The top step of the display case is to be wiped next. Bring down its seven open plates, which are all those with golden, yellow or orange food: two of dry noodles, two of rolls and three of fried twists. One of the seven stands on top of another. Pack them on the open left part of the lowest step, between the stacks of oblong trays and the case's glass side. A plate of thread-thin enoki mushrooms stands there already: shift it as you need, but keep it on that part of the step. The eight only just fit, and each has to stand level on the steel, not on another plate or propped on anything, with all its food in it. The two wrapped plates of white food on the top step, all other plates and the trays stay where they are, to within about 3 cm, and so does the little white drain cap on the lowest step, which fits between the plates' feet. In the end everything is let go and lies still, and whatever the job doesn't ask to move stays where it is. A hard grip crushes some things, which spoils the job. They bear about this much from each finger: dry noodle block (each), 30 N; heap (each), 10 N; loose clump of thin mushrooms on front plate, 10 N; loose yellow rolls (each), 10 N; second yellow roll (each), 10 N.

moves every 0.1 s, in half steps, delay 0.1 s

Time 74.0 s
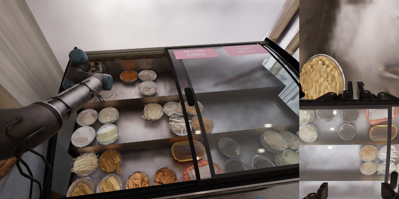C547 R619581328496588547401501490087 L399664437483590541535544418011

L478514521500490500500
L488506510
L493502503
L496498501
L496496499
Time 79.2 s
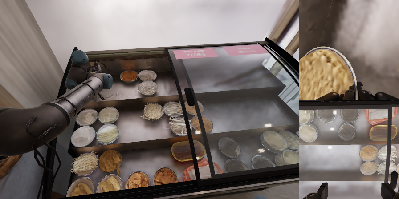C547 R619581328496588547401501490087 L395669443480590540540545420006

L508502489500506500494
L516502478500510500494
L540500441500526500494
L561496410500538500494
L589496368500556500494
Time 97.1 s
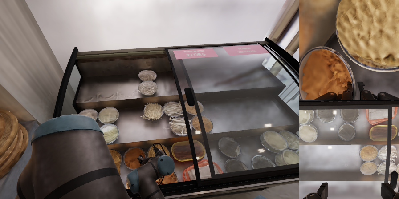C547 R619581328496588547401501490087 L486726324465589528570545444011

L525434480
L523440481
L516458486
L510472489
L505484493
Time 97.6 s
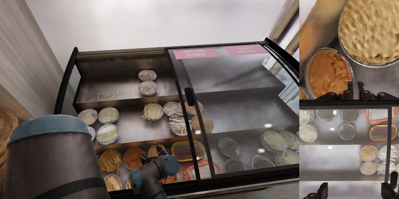C547 R619581328496588547401501490087 L490718322465589528570545444011

L503490496
L501494496
L500494498
L500496498
hold
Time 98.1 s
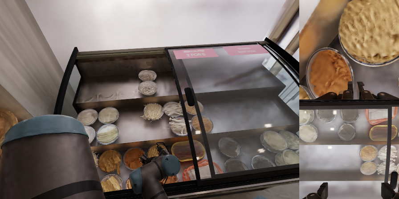C547 R619581328496588547401501490087 L490717321465589528570545444011

hold
hold
L492488499498496498540
L485476496499492496540
L463438490496482489540
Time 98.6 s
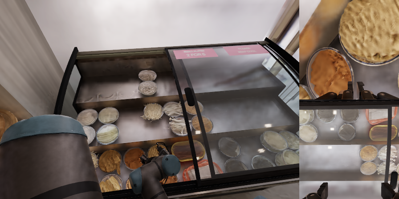C547 R619581328496588547401501490087 L490716321466590527571544444011

L442404485495472483540
L416362479492460476540
L397330474489452470540
L383308470487446468536
L374296466486442463536
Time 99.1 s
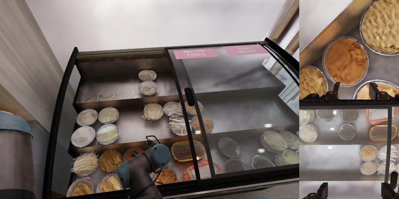C547 R619581328496588547401501490087 L481700319471594519582535455058

L372292464486440463522
L372294464486440463507
L386314468487446468500
L399334470488452472500
L423372478491464478500
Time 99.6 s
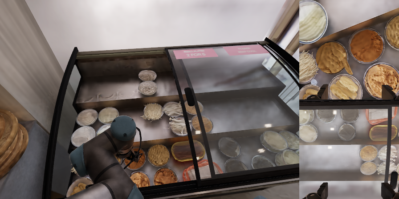C547 R619581328496588547401501490087 L463670314485599505597516480087

L444402485495472483500
L463438490498482490500
L479464495499490494500
L488482498499494496500
L496490501
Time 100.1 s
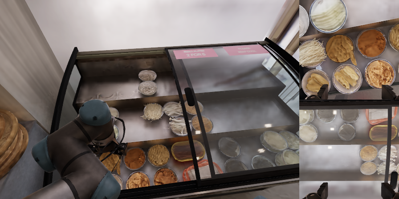C547 R619581328496588547401501490087 L454656311492600501599508493087

L498496502
L500498502
hold
hold
hold
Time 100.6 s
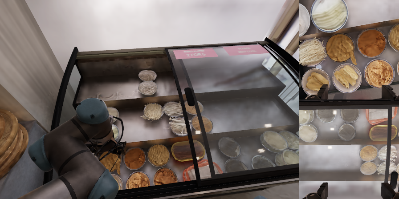C547 R619581328496588547401501490087 L454655311493600500600507494087

hold
hold
hold
hold
hold
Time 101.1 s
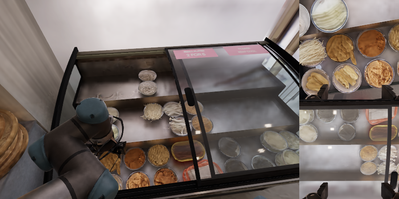C547 R619581328496588547401501490087 L454655311493600500600507494087

hold
hold
hold
hold
hold
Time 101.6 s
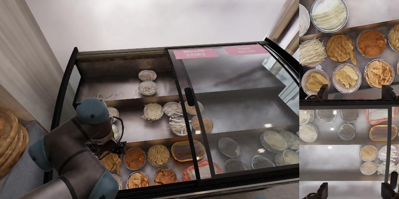C547 R619581328496588547401501490087 L454655311493600500600507494087

done
